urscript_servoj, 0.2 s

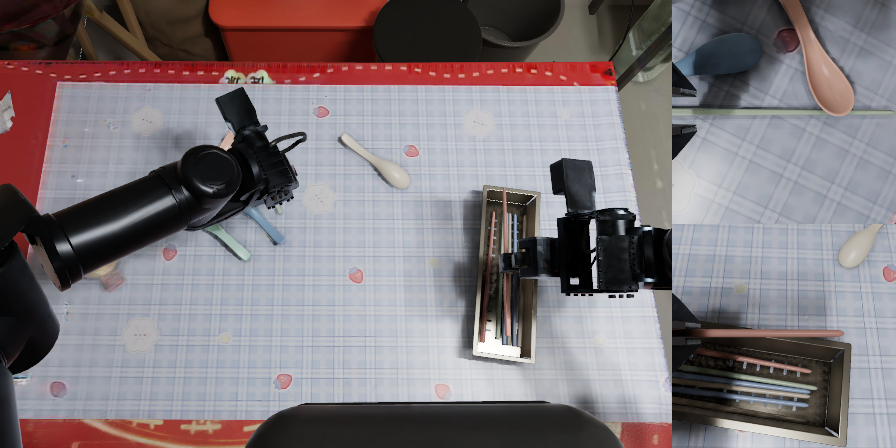R joints -8 -49 22 -101 -112 65 -50, 337 -233 102, 13 29 -95, 2 -96 -29, 5. L joints -54 31 -86 -76 137 10 65, 471 145 54, 16 7 -99, 44 -90 0, 22. Camera 156 33 908, 29 0 -96, 1 -100 0
servoj([-0.1321, -0.8473, 0.3795, -1.7644, -1.9634, 1.1284, -0.8681]) # right
rq_move(242) # right
servoj([-0.9379, 0.5455, -1.4974, -1.3183, 2.3866, 0.1717, 1.1323]) # left
rq_move(203) # left

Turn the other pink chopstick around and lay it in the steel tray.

servoj([-0.1734, -0.7712, 0.4191, -1.6016, -2.0363, 1.1072, -0.9789]) # right
rq_move(255) # right
